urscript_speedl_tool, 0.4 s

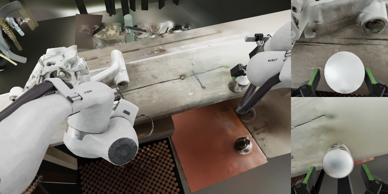R 407 678 429, 0 99 17, 100 0 4, 91. L -131 708 291, -24 76 60, 93 1 36, 90. Camera 759, 0 89 45, 100 0 0

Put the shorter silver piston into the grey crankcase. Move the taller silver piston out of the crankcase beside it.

speedl(in_tool([0.000, -0.001, 0.060, 0.00, 0.00, 0.00]), a=5) # right
rq_move(0) # right
speedl(in_tool([0.000, 0.001, -0.002, 0.00, 0.00, 0.00]), a=5) # left
rq_move(0) # left
